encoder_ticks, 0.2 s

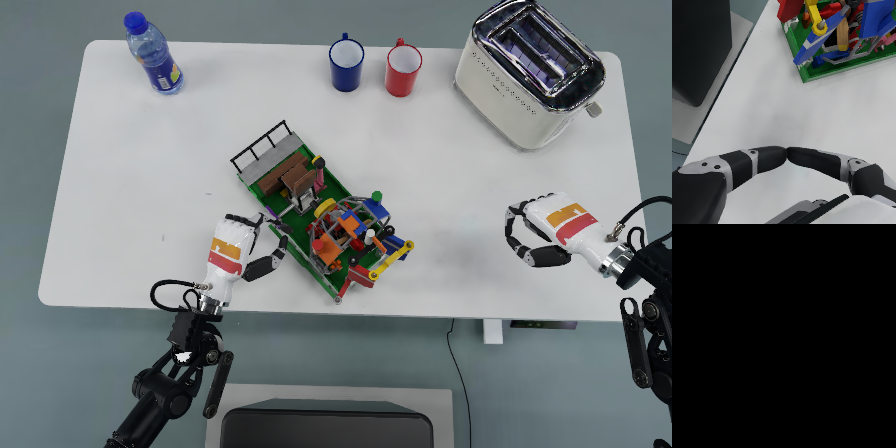R joints 22 -54 76 88 -96 39 19, 411 -273 224, -2 55 -84, 89 38 23, 0, tips -8 122 200, -9 146 202, -16 119 145, -37 123 145, -55 128 144. L joints -5 8 -57 -83 123 31 -6, 431 100 133, 47 -77 -43, 80 17 57, 27, tips -16 120 184, -11 176 185, 1 134 131, 21 141 129, 39 150 128. Camera 182 -12 1023, 29 1 -96, 4 -100 0
2303,1435,2918,3051,950,2486,2259,0,-8,122,200,-9,146,202,-16,119,145,-37,123,145,-55,128,144,1995,2140,1395,1107,3448,2405,1984,27,-16,120,184,-11,176,185,1,134,131,21,141,129,39,150,128

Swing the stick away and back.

2303,1435,2918,3051,950,2486,2259,0,-8,121,201,-8,146,202,-16,119,145,-37,123,145,-55,128,144,2017,2217,1370,1032,3413,2338,1987,33,-16,121,184,-11,175,185,1,134,131,21,141,129,39,150,128
